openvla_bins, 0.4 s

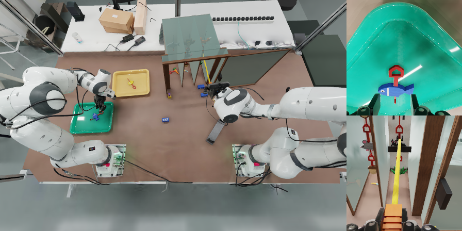R 257 -209 912, -8 -65 76, 99 -13 -1, 22. L -604 -47 1065, -44 68 58, 70 67 -26, 42. Camera 1051, -2 -32 -95

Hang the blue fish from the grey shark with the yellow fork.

128 128 128 128 128 128 0 128 128 128 129 128 130 126
